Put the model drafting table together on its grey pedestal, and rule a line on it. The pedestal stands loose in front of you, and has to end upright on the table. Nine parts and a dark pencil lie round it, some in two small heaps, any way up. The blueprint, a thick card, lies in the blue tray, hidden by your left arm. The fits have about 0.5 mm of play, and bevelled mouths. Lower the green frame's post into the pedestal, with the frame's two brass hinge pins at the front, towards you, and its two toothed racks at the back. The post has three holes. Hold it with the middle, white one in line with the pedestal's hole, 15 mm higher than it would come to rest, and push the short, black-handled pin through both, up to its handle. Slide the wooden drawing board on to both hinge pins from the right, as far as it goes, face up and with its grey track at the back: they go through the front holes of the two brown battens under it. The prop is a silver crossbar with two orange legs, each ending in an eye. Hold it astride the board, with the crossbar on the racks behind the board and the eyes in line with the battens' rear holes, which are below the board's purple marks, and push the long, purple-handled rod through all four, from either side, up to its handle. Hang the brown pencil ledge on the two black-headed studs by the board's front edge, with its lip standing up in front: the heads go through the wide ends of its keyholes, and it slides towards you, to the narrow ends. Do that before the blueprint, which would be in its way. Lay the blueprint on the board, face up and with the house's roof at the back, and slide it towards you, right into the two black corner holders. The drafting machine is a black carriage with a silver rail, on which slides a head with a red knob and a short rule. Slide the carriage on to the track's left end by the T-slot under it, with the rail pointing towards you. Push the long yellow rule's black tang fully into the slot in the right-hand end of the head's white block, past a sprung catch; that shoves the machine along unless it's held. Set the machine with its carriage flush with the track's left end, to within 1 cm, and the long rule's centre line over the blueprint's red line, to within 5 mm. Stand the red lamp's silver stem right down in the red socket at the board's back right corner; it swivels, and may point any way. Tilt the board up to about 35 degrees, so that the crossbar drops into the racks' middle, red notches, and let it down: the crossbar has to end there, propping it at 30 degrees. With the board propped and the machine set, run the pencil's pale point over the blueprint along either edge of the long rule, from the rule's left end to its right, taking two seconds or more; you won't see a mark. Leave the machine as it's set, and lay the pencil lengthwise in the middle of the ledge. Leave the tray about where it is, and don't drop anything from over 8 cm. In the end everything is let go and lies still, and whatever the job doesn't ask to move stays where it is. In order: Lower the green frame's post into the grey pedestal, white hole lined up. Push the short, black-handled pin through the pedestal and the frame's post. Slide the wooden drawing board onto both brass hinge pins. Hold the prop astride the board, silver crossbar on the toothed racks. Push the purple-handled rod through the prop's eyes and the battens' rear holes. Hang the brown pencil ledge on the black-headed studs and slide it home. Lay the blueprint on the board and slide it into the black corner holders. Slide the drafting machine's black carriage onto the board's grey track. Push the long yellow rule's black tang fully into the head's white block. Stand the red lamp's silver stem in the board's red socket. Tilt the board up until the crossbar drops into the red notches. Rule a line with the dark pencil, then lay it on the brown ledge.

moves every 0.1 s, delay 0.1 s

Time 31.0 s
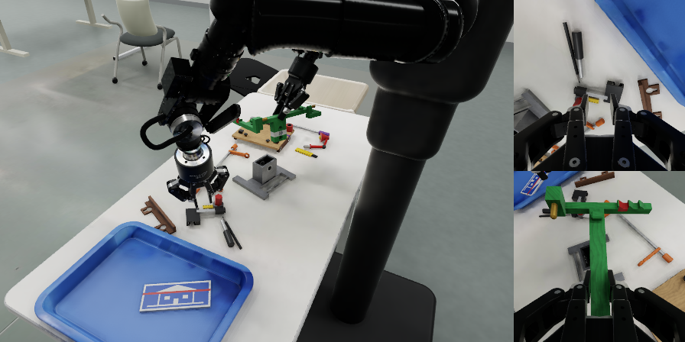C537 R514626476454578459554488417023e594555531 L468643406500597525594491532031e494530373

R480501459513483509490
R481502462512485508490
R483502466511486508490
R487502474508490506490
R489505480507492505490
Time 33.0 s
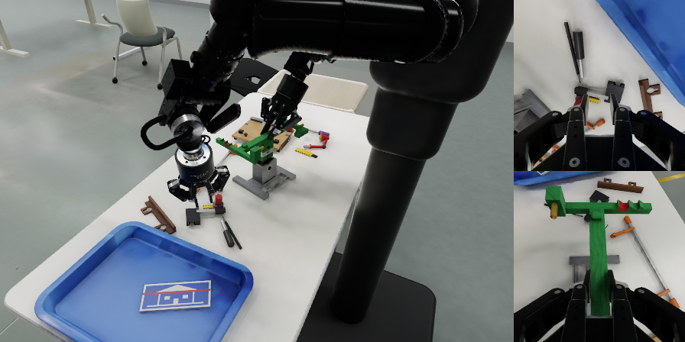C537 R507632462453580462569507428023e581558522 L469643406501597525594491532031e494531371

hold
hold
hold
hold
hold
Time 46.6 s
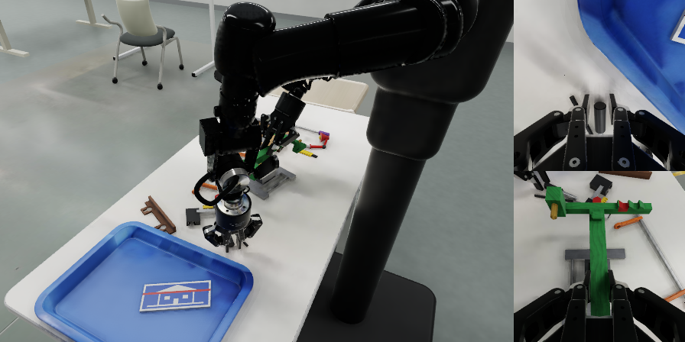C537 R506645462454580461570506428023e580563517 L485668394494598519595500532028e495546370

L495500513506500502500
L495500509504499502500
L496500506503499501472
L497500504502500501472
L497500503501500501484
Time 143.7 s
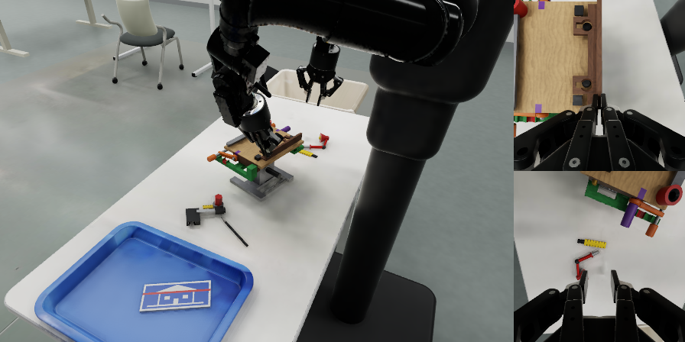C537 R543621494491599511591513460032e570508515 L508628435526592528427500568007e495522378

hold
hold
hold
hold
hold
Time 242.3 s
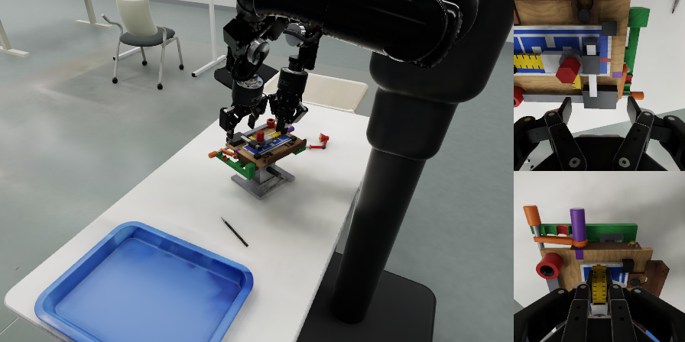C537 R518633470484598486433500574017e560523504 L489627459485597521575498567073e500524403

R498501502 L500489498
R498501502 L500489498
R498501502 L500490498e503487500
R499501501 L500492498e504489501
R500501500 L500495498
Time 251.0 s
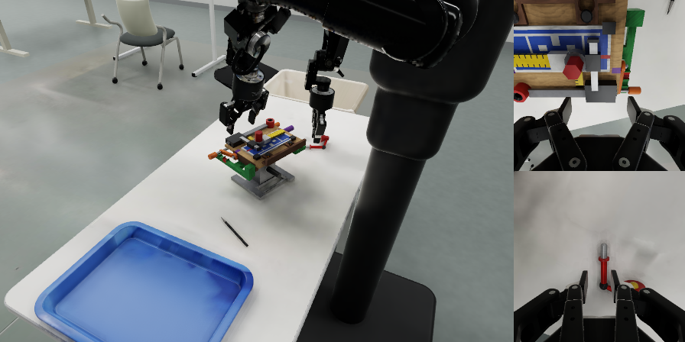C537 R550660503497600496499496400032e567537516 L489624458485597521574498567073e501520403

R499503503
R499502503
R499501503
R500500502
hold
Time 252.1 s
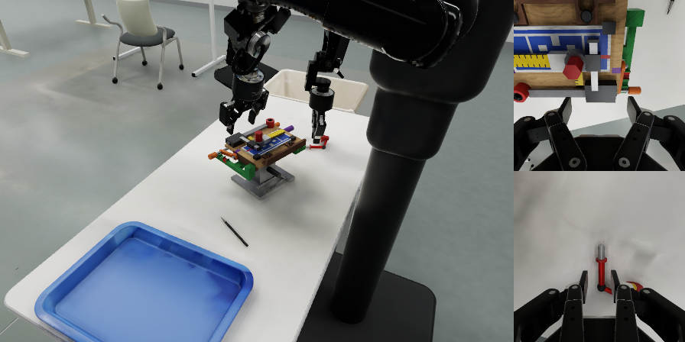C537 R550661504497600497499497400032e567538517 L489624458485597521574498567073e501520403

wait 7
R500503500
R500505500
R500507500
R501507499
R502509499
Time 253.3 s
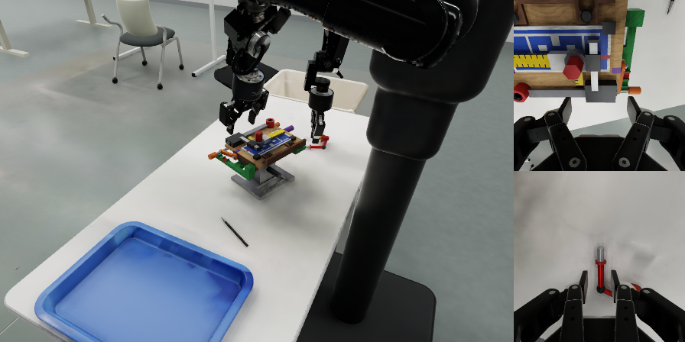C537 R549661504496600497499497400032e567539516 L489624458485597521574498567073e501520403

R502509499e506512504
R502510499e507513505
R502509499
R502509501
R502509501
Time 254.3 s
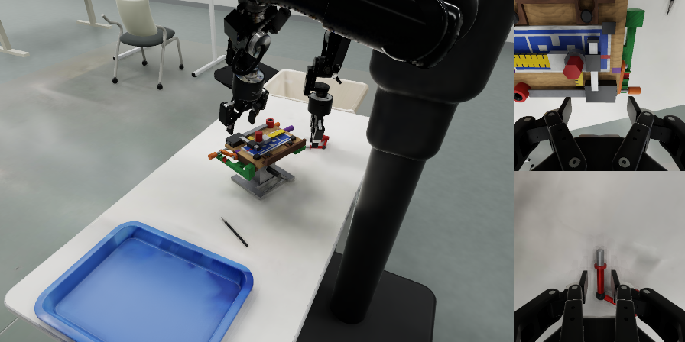C537 R549666504497600497499497400032e569544517 L489624458485597521575498567073e501520403

R502509501
R502508501
R502507500
R502506499
R502506498e506509503
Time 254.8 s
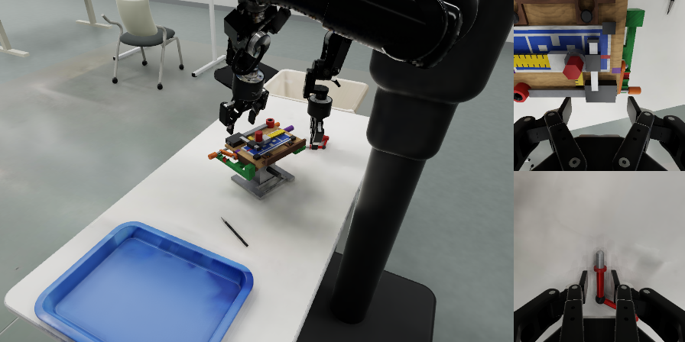C537 R549668504497600497499497400032e571546518 L489624458485597521575498567073e501520403

R502505498e507509504
R502505499
R502504501
R502504501
R502503501
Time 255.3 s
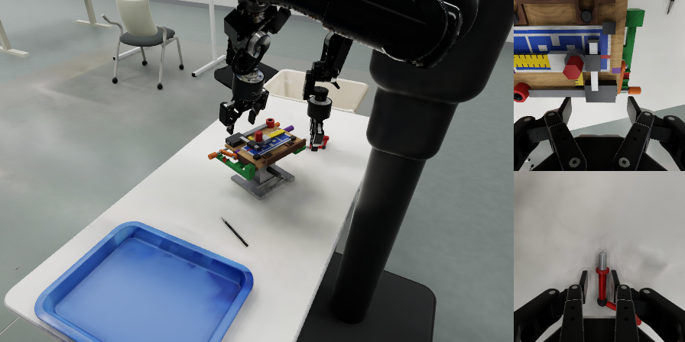C537 R549669504497600497500497400032e572548518 L489624458485597521575498567073e501520403

R502502501
R502502501
R502502501
R502501501
R502501501
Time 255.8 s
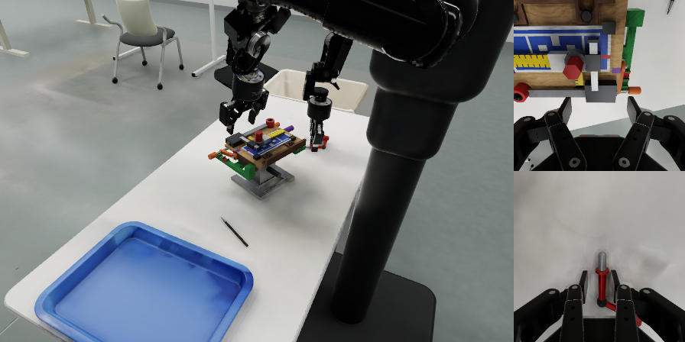C537 R550669504497600497500497400032e572548518 L489624458485597521575498567073e501520403

hold
hold
hold
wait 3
R500499499500500500468
R500499499500500500468
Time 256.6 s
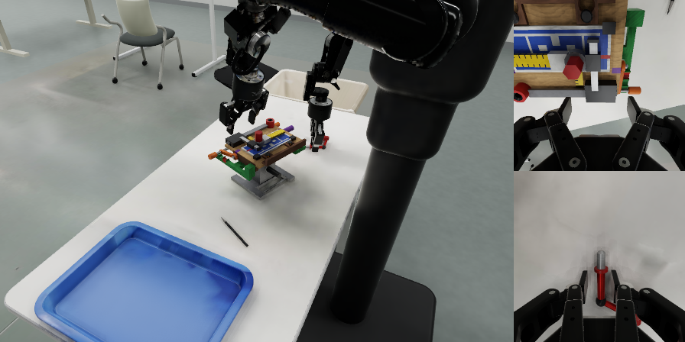C537 R550669504497600497500497400019e572549519 L489624458485597521575498567073e501520403

R500499499500500500481
R499499500500500500491
R499499500500500500491
R498500501500500500491
R499498501
R499497500
R499491500
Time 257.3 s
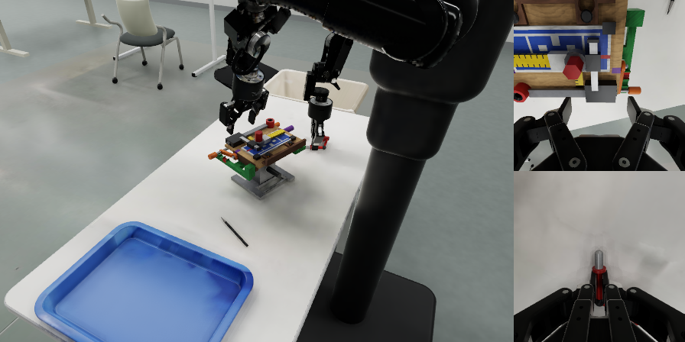C537 R550669504498600497500497400010e572548519 L489624458485597521575498567073e501520403

R500486500
R500480500e504484512
R500475500e504480513
R500479500
R499484500
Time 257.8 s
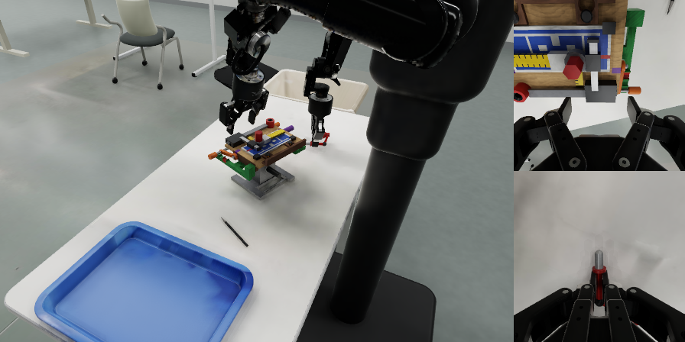C537 R550664504498600497499497400010e572545521 L489624458485597521575498567073e501520403

R499490500
R500494500
R500496500
R500498500
hold
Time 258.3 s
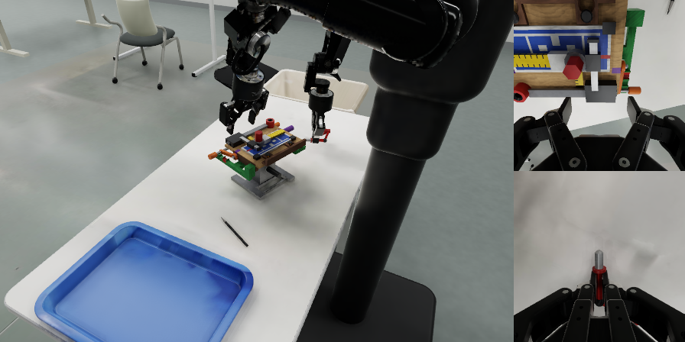C537 R550662504498600497500497400010e573542522 L489624458485597521575498567073e501520403

hold
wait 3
R498490498497503500492
R496479497494506500492
R493472495488512499492
R490468492483517499492
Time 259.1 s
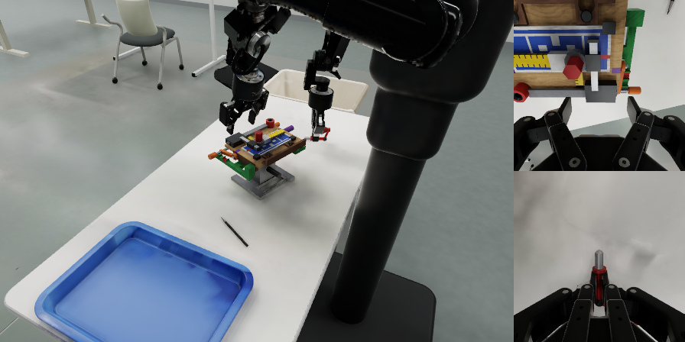C537 R549659504498600495497494400010e574540524 L489624458485597521575498567073e501520403

R487468490479520498492
R485469489476523498492
R483470489475524498492
R482470490474525498492
R481470489474525498492
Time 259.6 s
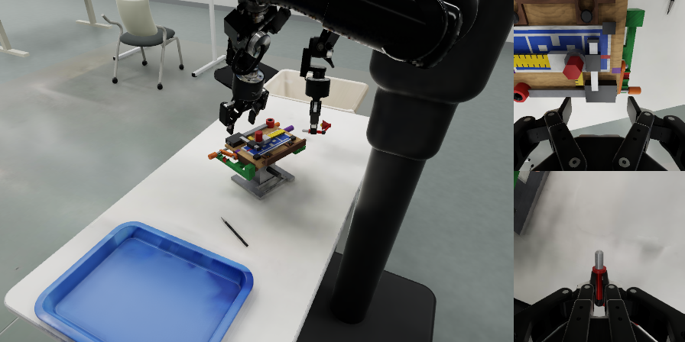C537 R546651501497597474477474406010e579537529 L489624458485597521575498567073e501520403

R482471489473526498492
R483473489473526498492
R482473489473526498492
R482474489473526498492
R482474490473526498492
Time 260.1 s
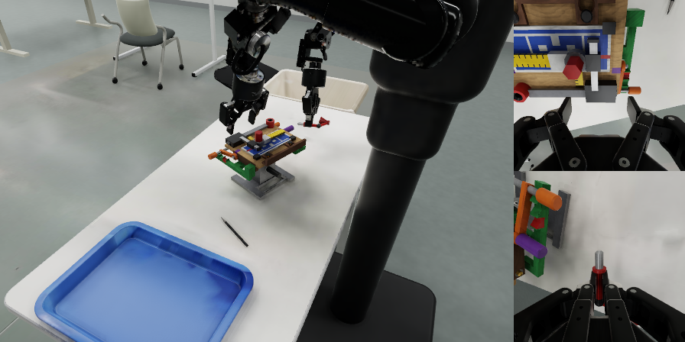C537 R541642498489586451453452426010e584538532 L489624458485597521575498567073e501520403

R482474490473527498491
R482475490473527498491
R481475491473527498492
R481476491473527498491
R481477492473526498491
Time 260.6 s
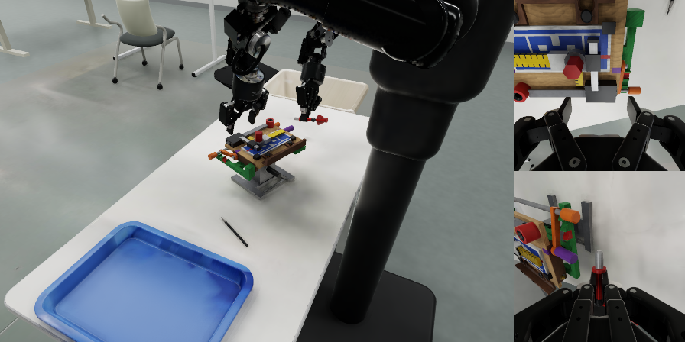C537 R536636495476572435436437455010e588541534 L489624458485597521575498567073e501520403

R481477492473526498491
R482478492473526498491
R482479492473527498491
R482480493473527498491
R482480493473527498491
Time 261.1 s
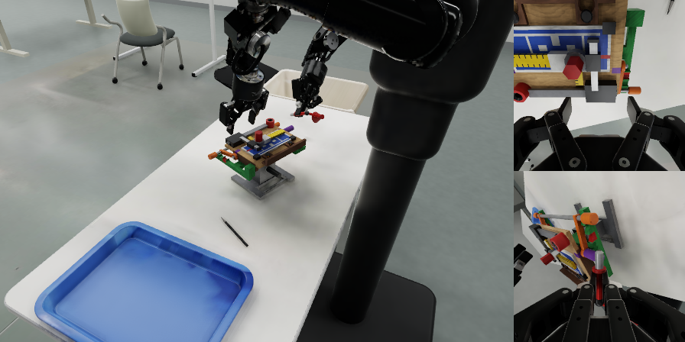C537 R532630492461556427429432485010e591545535 L489624458485597521575498567073e501520403

R481481494473527498491
R482481494473526498491
R482482494473526498491
R482483493472526498491
R482484494472526497492
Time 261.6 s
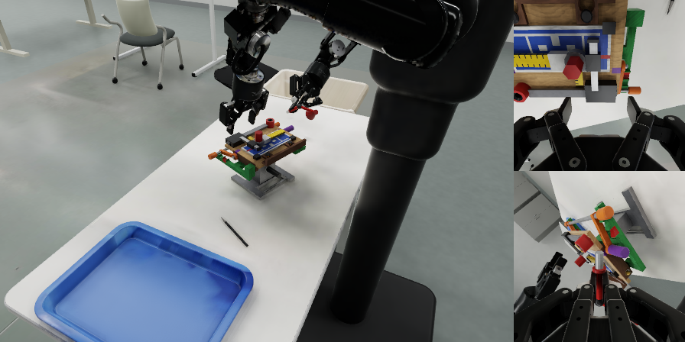C537 R526625490444538427428434521010e595550535 L489624458485597521575498567073e501520403

R483485494472527497492
R483485493472526497491
R483486492473526497492
R483487493473526497491e519524494
R483488493473526497491e520525493
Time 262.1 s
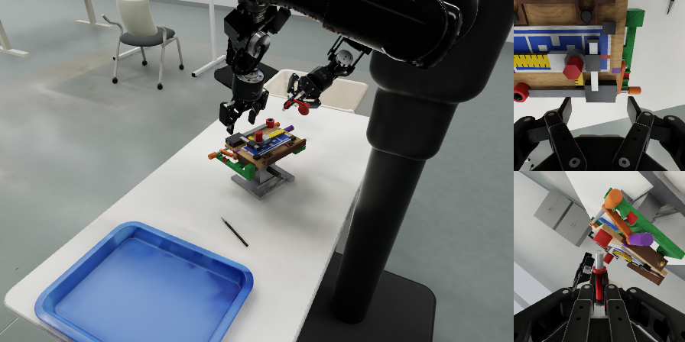C537 R521620488427521435437445554010e599555534 L489624458485597521575498567073e501520403

R483489493473526497492
R483490494473527497492
R483491494473527497492
R484491494473526497492
R484492494472526497492
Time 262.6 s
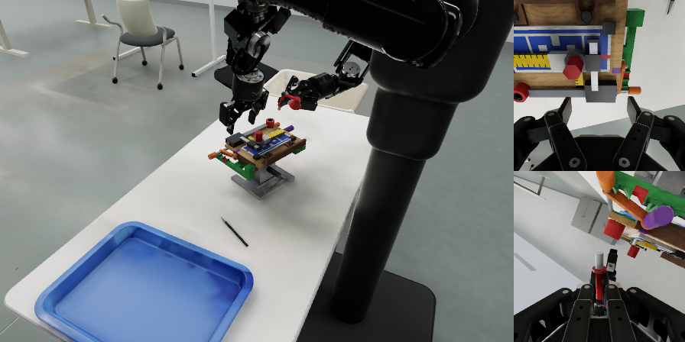C537 R516616486413507452453463580010e603562531 L489624458485597521575498567073e501520403

R485493494472526496492e517531481
R485495494472526496492e518534477
R485497494472526496492
R488503495477521497492
R491507496483517497492
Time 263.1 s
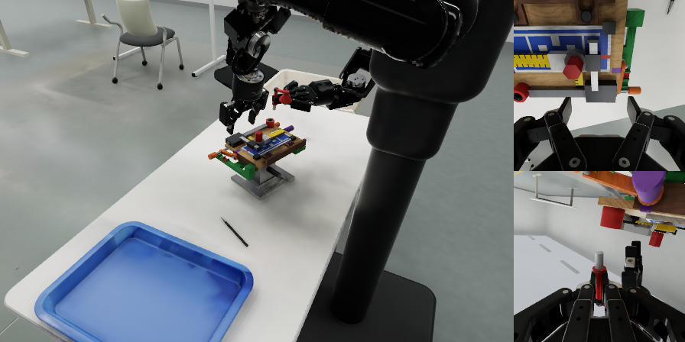C537 R511614485404500474474487596010e607570526 L489624458485597521575498567073e501520403

R495510497488512498492e513525477
R497512498491509498492e513521480
R498513500493507498492
R499512499495505499492
R499512499496504499492
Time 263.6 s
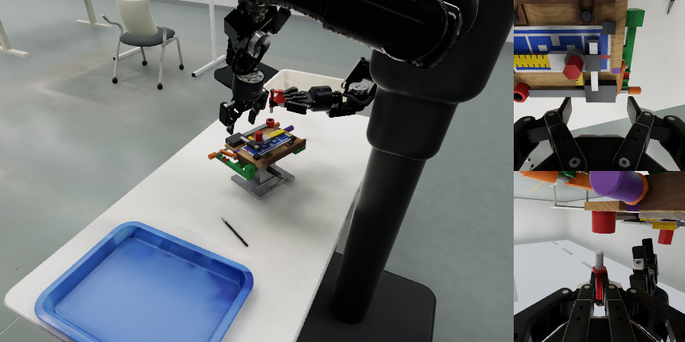C537 R510617484401499484484498599010e609576520 L489624458485597521575498567073e501520403

R500511498497503499492
R500509498497502499492e507510489
R501507498e507508491
R501505499
R501505499
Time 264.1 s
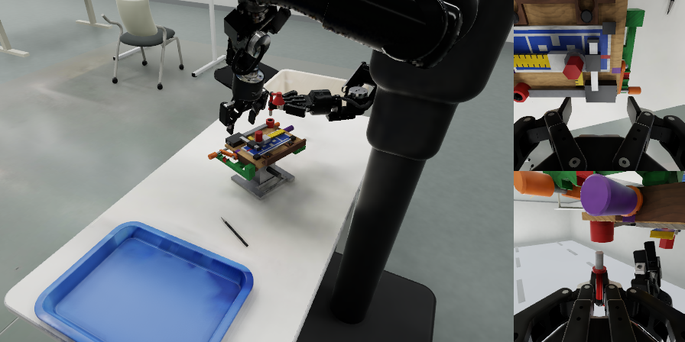C537 R509618484401498486486500599010e610578518 L489624458485597521575498567073e501520403

R501504499
R501504499
R501503499
R501502499
hold
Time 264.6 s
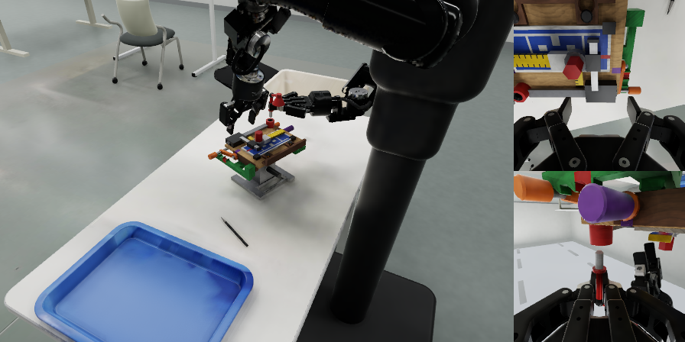C537 R510619484401499486486501599010e611579517 L489624458485597521575498567073e501520403

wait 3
R499501499
R498503499502500499492
R497503499
R497504499
R497504499
R498505500
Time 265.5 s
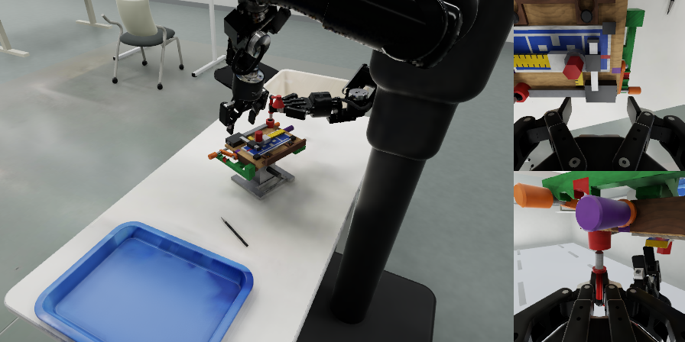C537 R509620483401500486486500599010e611579516 L489624458485597521575498567073e501520403

R498506500
R498506500e503506492
R499506500e504506491
R499506500
R500507500
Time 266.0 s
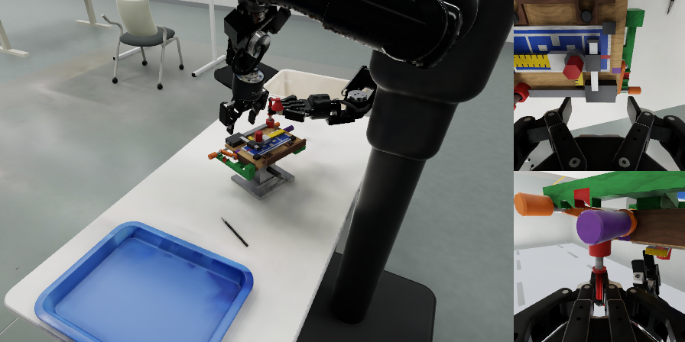C537 R509622483401501486486499599010e611580515 L489624458485597521575498567073e501520403

R500507500
R500507501
R500507501
R500507501
R500507501
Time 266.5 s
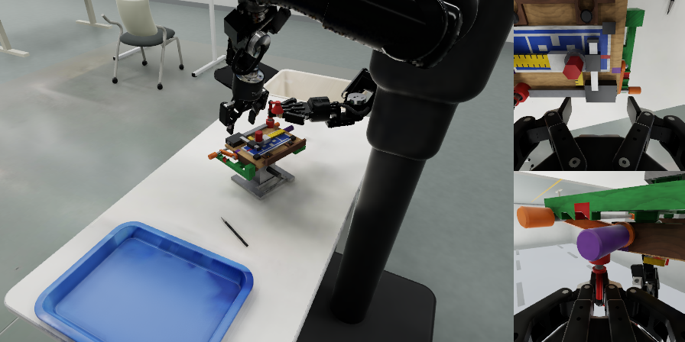C537 R509625483401501486486499599010e611582513 L489624458485597521575498567073e501520403

R500507501e503506490
R499505501e503505491
R499504501
R500502500
hold
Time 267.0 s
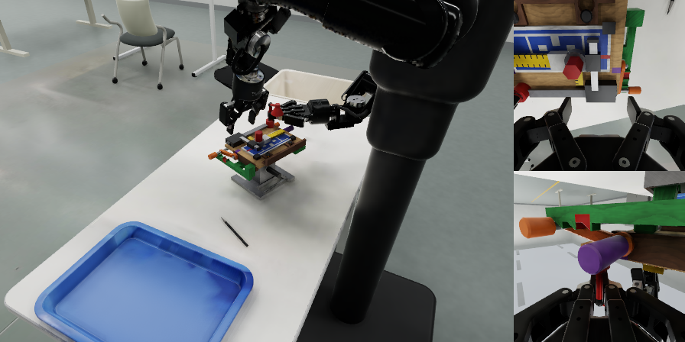C537 R509626483401501486486499599010e611583511 L489624458485597521575498567073e501520403

hold
hold
hold
hold
hold
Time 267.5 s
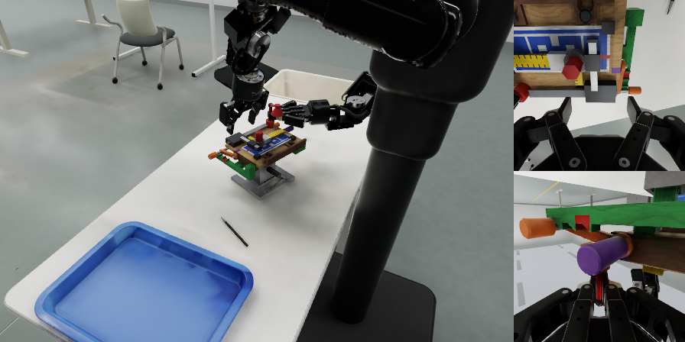C537 R509626483401500486486499599010e612583510 L489624458485597521575498567073e501520403

hold
R500500500500500500525
R500500500500500500525
R500500500500500500519
hold
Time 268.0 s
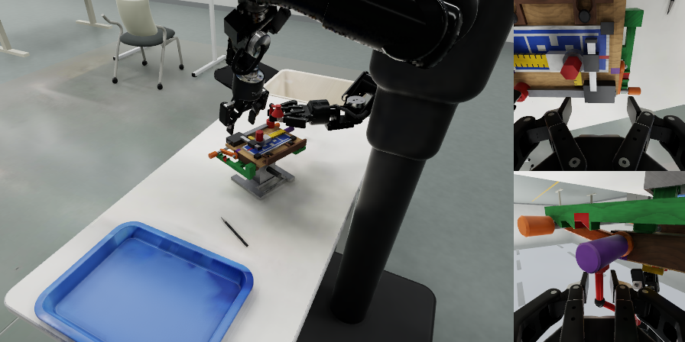C537 R509626483401500486486499599033e612583511 L489624458485597521575498567073e501519402

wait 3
R509500503 L496495489499500499500
R519499504 L492489479
R526499505 L489489465497501498495
R530500505 L487491454496502498495
R530500504 L488494450495502498500
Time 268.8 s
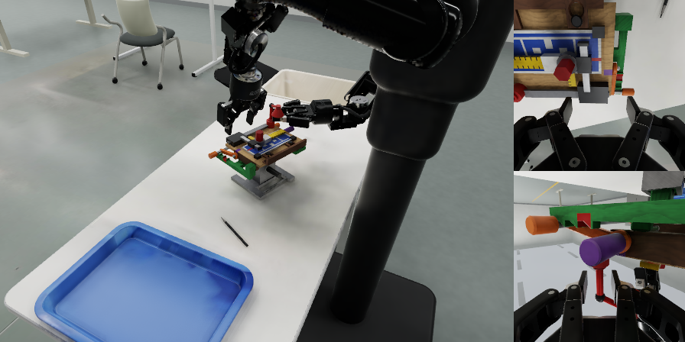C537 R513626484401500486486499599033e615583512 L487622453486597519575498567069e500518399

R527502505503496498500e525494510 L490502445495502498486
R523503505505493496500e523490515 L493508443494502497487
R520504506508490494500 L495514440494502497492
R515504505507492494500 L497513452495502497500
R515505505509491493500 L500520451495502496488
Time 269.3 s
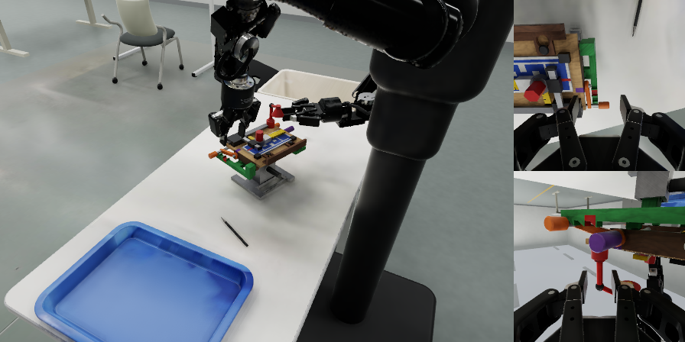C537 R519627486402504481481496598033e620580516 L484623438488598515576500565056e498516390

R514505505509490492500 L503525451495502496488
R515506506511488492500 L504530448495502496493
R512504505509490493500 L504525457496502497500
R512505505510489493500 L506529458496502496490
R512505505510489492500 L508532457495502496490
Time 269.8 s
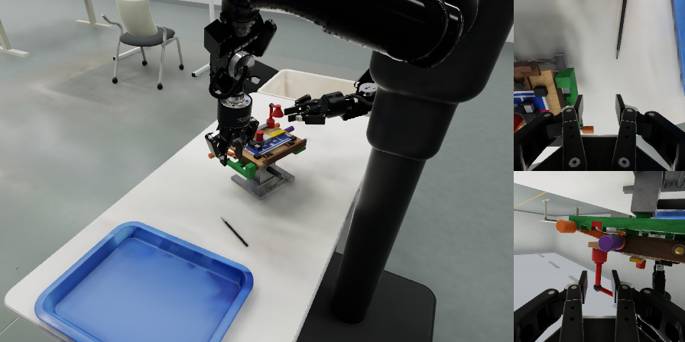C537 R523628487405513473472489595033e622576521 L484629426491599511577500564041e496518384

R513506505511487492500 L509537454495502496494
R511505504509490493500 L508531462496502496500
R512505505510489493506 L510534461496502496500
R513505506510489492506 L511536461496502496500
R514506506511487491500 L512540458495502496500
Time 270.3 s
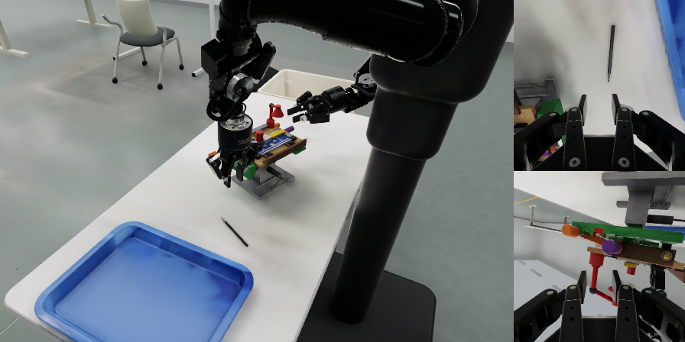C537 R527630489410523464460483590038e623570527 L487639414495600506579500562035e495524381

R512505505509490493500 L509533465496501497500
R513505506510489492500 L510537465496501497500
R514506506511488492500 L511540466496501497500
R514506507511487491500 L511541467497501497500
R514507507512486491500 L510542474497501497500
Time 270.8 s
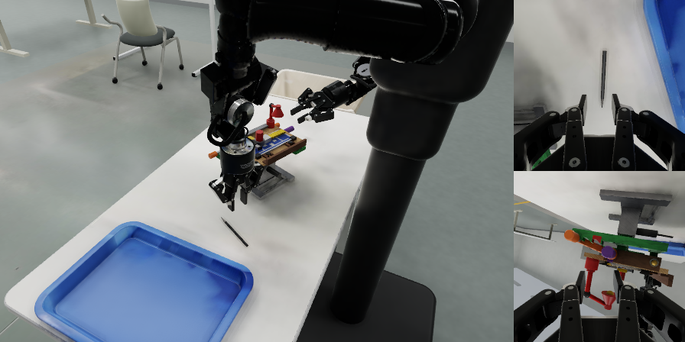C537 R530631490416533458450478584039e623565531 L489649405498600503579500561035e494530380

R514507507512486490500 L508540481498501498500
R513507506512487491500 L506537486
R511506505510489492500 L504530491
R505507502508492494500 L503522494
R500507499506494496500 L503515496
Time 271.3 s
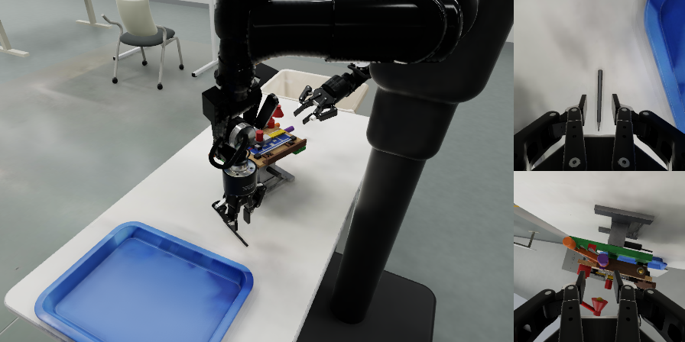C537 R533633491424544452438475575039e622560534 L491658401499600501580500561035e494537380

R496507497504496498500 L502510497
R495506496503497498500 L502506498
R494506495 L501504498
R494506495 L501503498
R493506495 L501502499
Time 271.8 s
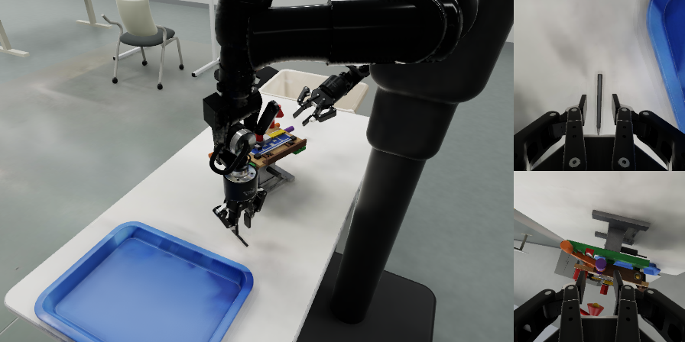C537 R532635490427547451435474572039e620560534 L491660400499600501580500560035e494539381

R493506495
R494505496
R496503497
R497502498
R498501498
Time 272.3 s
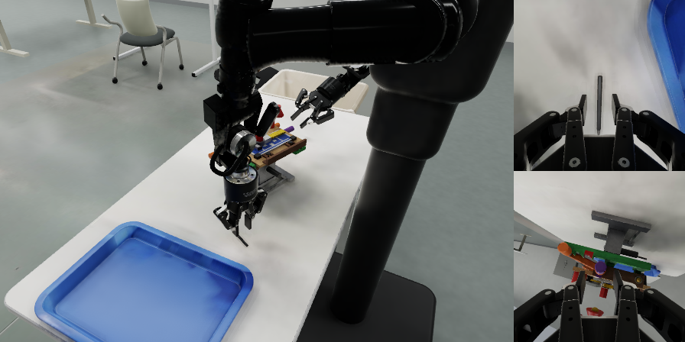C537 R530636489427548451435474572039e618561534 L491661400500600501580500560035e494540381

hold
hold
hold
hold
hold
